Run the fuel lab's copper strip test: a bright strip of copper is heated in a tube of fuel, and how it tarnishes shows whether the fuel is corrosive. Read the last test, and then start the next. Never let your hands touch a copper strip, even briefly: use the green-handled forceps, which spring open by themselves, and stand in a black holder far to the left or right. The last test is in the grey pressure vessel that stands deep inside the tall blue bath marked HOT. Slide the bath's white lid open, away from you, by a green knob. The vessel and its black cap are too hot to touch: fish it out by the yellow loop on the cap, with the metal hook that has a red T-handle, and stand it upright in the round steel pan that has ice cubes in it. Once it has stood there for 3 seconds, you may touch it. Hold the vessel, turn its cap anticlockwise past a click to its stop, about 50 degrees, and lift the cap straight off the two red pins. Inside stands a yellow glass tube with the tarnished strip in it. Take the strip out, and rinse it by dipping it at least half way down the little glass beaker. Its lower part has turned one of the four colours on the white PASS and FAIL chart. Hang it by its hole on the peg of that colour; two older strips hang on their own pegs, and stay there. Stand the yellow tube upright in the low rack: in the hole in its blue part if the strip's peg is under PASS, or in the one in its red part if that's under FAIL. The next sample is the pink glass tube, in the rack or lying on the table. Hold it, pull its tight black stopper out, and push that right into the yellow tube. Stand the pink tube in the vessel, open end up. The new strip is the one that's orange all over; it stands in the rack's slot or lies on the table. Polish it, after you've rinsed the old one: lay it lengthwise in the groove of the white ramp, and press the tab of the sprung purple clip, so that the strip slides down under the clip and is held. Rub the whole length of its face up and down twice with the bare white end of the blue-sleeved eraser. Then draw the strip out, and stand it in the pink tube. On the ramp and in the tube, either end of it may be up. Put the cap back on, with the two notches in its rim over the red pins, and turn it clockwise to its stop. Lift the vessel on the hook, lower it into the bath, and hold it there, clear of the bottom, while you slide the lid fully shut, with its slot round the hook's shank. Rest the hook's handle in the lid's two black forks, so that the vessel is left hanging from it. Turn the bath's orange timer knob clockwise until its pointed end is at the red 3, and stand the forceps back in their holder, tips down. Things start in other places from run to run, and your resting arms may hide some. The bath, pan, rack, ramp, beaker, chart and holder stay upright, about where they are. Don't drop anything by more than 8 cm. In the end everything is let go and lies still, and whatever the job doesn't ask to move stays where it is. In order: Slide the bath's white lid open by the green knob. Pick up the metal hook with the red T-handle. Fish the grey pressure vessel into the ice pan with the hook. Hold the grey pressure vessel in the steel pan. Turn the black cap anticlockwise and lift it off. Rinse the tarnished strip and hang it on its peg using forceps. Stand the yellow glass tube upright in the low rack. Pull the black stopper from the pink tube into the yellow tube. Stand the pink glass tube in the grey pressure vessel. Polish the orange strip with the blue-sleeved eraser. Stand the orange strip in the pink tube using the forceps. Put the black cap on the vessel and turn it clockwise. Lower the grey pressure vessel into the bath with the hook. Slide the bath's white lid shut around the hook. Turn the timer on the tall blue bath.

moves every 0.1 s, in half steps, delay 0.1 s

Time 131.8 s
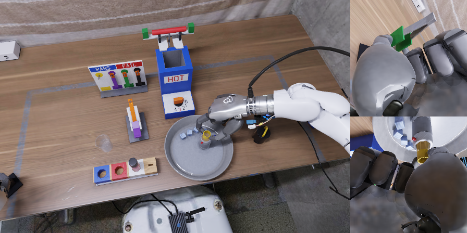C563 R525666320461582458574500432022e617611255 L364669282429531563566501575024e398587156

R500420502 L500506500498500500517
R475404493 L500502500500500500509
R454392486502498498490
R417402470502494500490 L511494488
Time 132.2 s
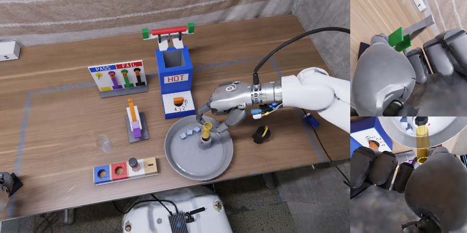C563 R523652319461582457573499432022e619607255 L365670283429531563566501575039e398588156

R391420464504492501490 L524490476
R371446454502490502490 L533488470
R365462452502490502490 L533486470
R362478449499490504490 L520490482
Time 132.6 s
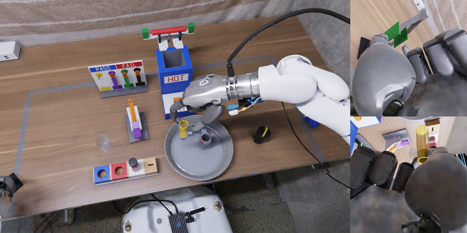C563 R500640312464583457576499435022e612611260 L369667278429531563566501575039e400586152

R362484447499490504490 L508496492
R364500446499490504490
R366508446499490504490
R368524447499490504490
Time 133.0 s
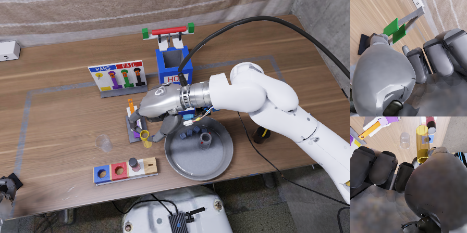C563 R474640304465583456579500438022e597620267 L370667277429531563566501575039e401585150

R372534450498490502490
R378550451498492502490
R381562454498492502490
R407580459496492501490
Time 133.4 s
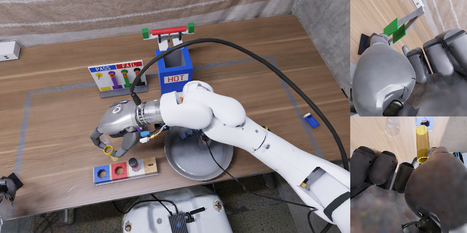C563 R450650297467583455581501442022e580626269 L370667277429531563566501575039e401585150

R430592466496494501490
R463580482
R481560486e488502499
R493530494e497498503
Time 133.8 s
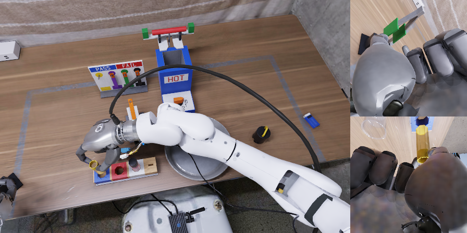C563 R441664293467582453583501444022e572628268 L370667277429531563566501575039e401585150

R498510498
hold
R500496502
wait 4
R502504500503500497490
R504510499506502493490
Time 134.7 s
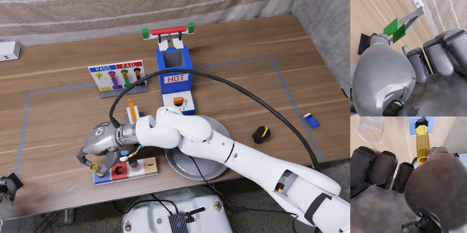C563 R441667292468582453583500444022e572628268 L370667277429531563566501575039e401585150

R501510496
R495508493
R495512495
R495512495
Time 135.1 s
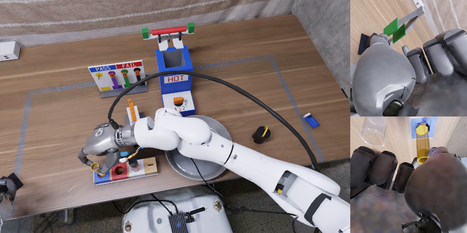C563 R441669293469584455582499443022e572628268 L370667277429531563566501575039e401585150

R497514495
R499516496
R501512496
R500510498
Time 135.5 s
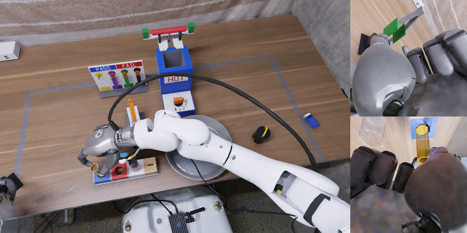C563 R440670292469584455582500443022e571629268 L370667277429531563566501575039e401585150

R502510498
R502510498
R502506498
R502504500
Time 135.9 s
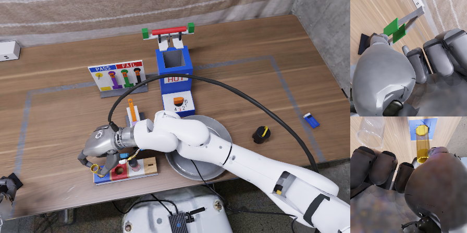C563 R440671292469584455582500443022e571629268 L370667277429531563566501575039e401585150

hold
hold
R500516500
R500530500
R500526498 L512492503499498496500
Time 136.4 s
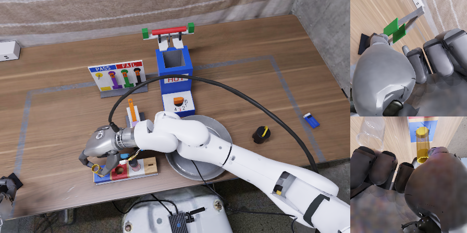C563 R440674292469584455582499443022e571629268 L370667277429531563566501575039e401584150

R499516496 L523486505498496489500
R498506498500498502521 L558474515493494476500
R498502498500498502521 L584470518489490465500
R498500498500500500513 L607468525487488454500
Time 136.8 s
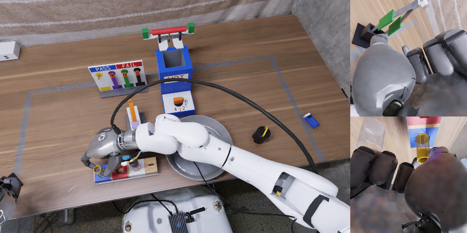C563 R441676292470584455582499443036e571629267 L380664279431546556561494579040e401582149

R497496497 L611476526487484448500
R498486498 L609480528485484446500
R500480500 L602482528485484446500
R512454513498502502500 L592484528485484446500
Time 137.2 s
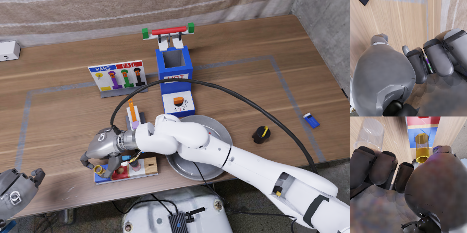C563 R440675292470584455582499443037e571629267 L399662282447573542546483587040e400582151

R523432527495504503500 L588488527487484446500
R559422548488512510500 L585492525485482446500e489526530
R592426559480522516500 L586496521484482443500e491528531
R618446569478530518500 L587498523486482444500
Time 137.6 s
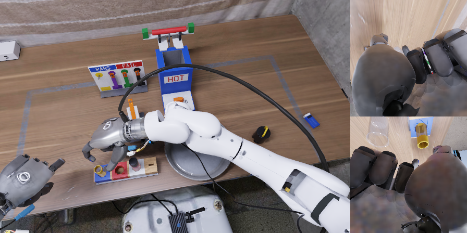C563 R450661298461576448579498438037e581627266 L420659286482595526523478595040e396585158

R621454565477532520500 L583502522485482446500
R624460562479534520500 L588506521483482445500
R626466562481536520500 L589506522483482445500
R628472561486532517500 L598510521483482445500
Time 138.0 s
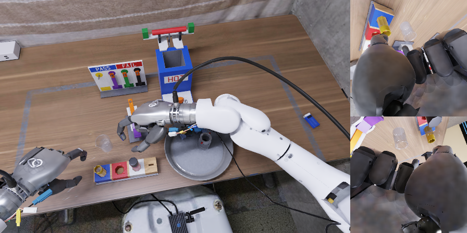C563 R473652309439560448563497423037e600624257 L438659291519597515502484599040e395590165

R630476559491530514500 L606514521484482443500
R621484555497524512500 L610520520484484450500e507556534
R614496549500518508500 L607524517487488458500e516568530
R580510536499512504500 L581518514492492470500
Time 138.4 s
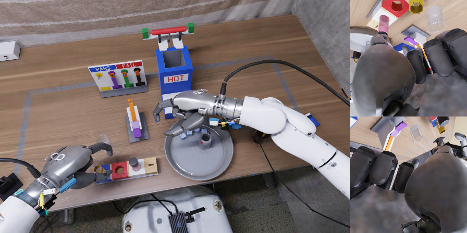C563 R496647319426551456550499414037e613619248 L458662295550586510486497599040e395597171

R552520526500508502500 L553514510496496483500
R522512511 L523508507497498493500
R511506506 L507502504
R502498502 L502500502
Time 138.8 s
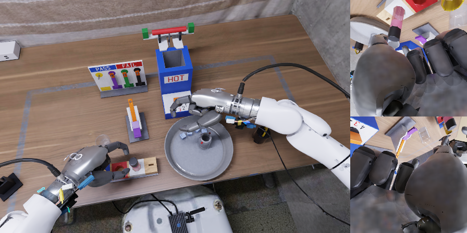C563 R502650322424550458548499412037e615618246 L464664296556582509484500599040e397603173

hold
R502498502
R502498502
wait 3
L509514504
L517530506502500500500
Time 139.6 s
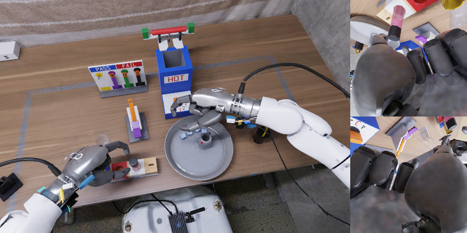C563 R503650322424550459547500412037e615618246 L465664296556582509484500599040e397604174

L521532505
L520528502
L512516503
L506510501
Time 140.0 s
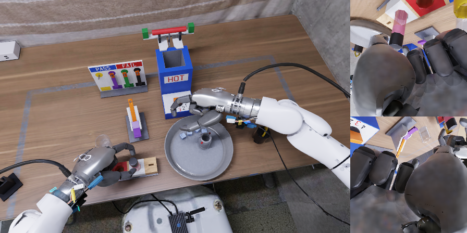C563 R503650322424550459547500412037e615618246 L468669297556582509484500599040e399608176

L502504502500500500470
L502502502500500500470
L500502500500500500488
L500502500500500500492
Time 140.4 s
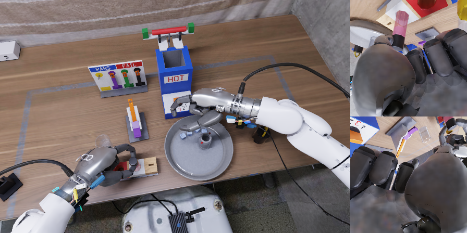C563 R503650322424550459547500412037e615618246 L469670298557582509484500599022e399609176

L498502500500500500492
L498502500500500500492
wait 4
L498490500
L500480500
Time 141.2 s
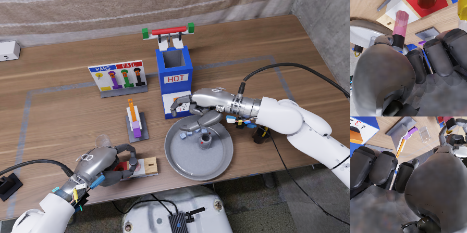C563 R503650322424550459547500412037e615618246 L468670297557582509484500599022e399608176

L502446502502496500490
L503414507502492500490
R489488495500508502500 L503396525502466498490
R476476489499514504500 L501402541502446498490
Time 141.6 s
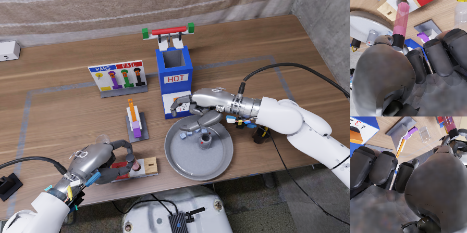C563 R502649323423549461545500411037e616618245 L466658300554583516472500596022e399608175

R481480484500508502500 L515428526503462495490
R457488472499526506500 L524430530504464493490
R430490466499548512500 L508430547503448497490
R405494438496552518500 L521438545503458495490
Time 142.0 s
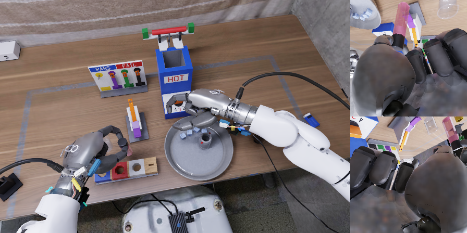C563 R496647322416548475530502405037e615620238 L463648307546583532445499583022e404616179

R399500435494552519500 L533460536502474492490e540558617
R415504449492536517500 L531482519501492494490
R427508458491520514500 L521498505
R463506482497508505500 L506498501
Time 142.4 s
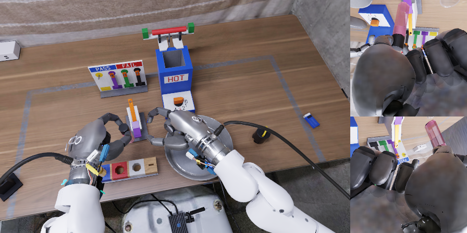C563 R480647314408539504497502400037e604633221 L466642313543581540432500573022e410627197

R480502488 L502496500
R496500499 L502496500
L502496500
L502496500
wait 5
R478510499502502498500
R457520501505504497500
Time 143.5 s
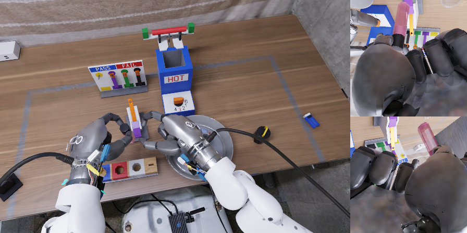C563 R477648313408538505496502400037e600635220 L466641313543581540432500573022e411627197

R447522497
R454520496
R465514501
R471512500
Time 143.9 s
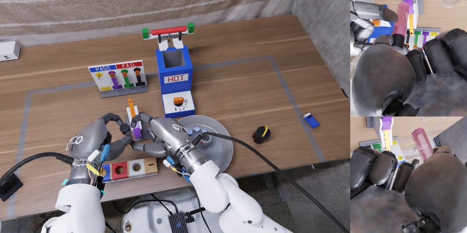C563 R468652313408539506495503400037e593639221 L466641313543581540432500573022e411627197

R482508500
R488506499
R496502501500500498471
R498500502500500498471
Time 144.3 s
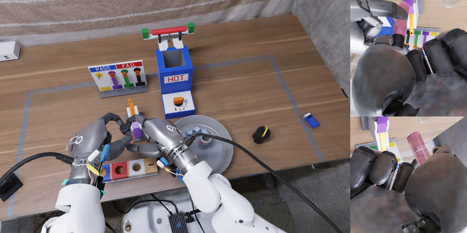C563 R465653313408539506495503400030e591640222 L466641313543581540432500573022e411627197

R498500500498500500488
R500500500498500500491
R500500500500500500491
R500500500500500500491
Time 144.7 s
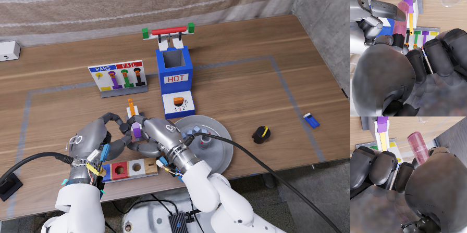C563 R465653313408540506495503400022e590640222 L466641313543581540432500573022e410627197

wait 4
L500486498
L500472498
L502454498
L502450498
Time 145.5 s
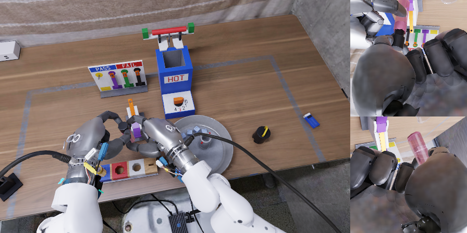C563 R465653313408540506495503400022e590640222 L466637313543581541432499573022e411627199

L505476497
hold
L498504502
L496502501
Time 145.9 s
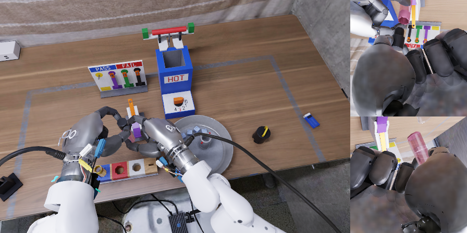C563 R465653313408540506495503400022e590640222 L467632312544581540432500573022e414629200

L496502501
L496502501
hold
hold
hold
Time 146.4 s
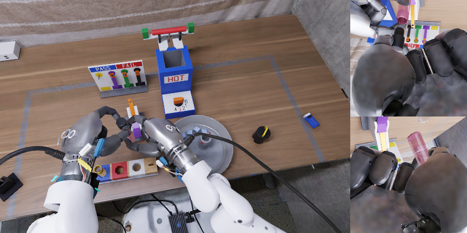C563 R465653313408540506495503400022e591639221 L466632312543581540432500573022e414629198

hold
R516500499500502500490 L488496491498504500490
R535500499500504500490 L476492480496508499490
R577500504500518502490 L440514464493518496490e506480350
R610500510500528502490 L415544451490528492490e523468302
R633508509498540502490 L386580440484536490490e516450311
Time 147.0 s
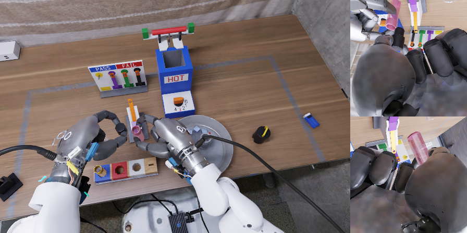C563 R478653315409539516484503401022e595637215 L465635308551581529442507582022e413626185

R587506505498526502490 L390566450487528493490e508452360
R587508503497530503490 L374580440484536490490e491446402
R618506513499540504490 L377594445483536492490
R644516515497550503490 L385610455483534494490
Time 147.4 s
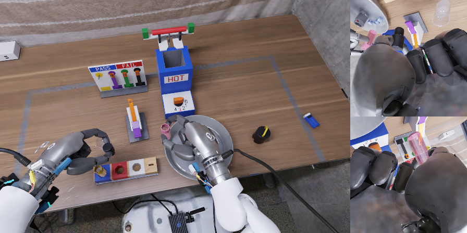C563 R496654317414537534464502407022e599634204 L453648299561579509464518592022e413621168

R636526515498544502490 L426586474488520497490
R624530513498536502490e504478452 L461558490492510498490
R586534509498522500490e507486475 L490524498496506499490
R550534505500512500490 L496510499
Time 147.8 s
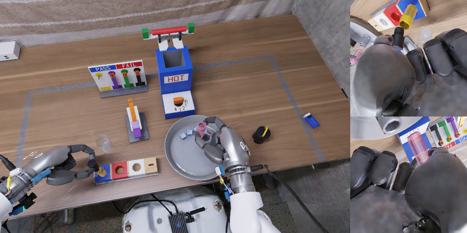C563 R522659320426537557439500421022e599630191 L440663293563577494478526594022e409617169

R520520502
R508510500
hold
hold
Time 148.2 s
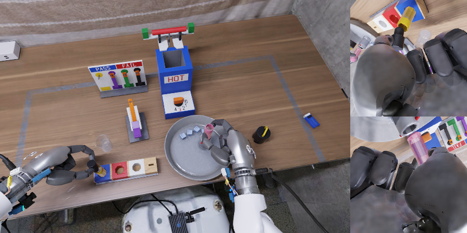C563 R525662320427536558437499422022e599630190 L440663293563577494478526594022e409617169

hold
R500504498500502498490 L503506503
R501510496501504496490 L503512505500498498490
R497514497 L502514502
R494514501 L500512500
R497510505 L497510503502500502490
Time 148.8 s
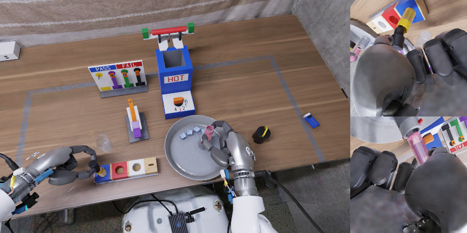C563 R525664320429537560436501423022e598630190 L441665294564577494478526594022e409618169

R497508505 L497508505503500503490
R497514503 L500506502512500509490
R498522502 L503506497521500515490
R498518500 L509506488525500516490
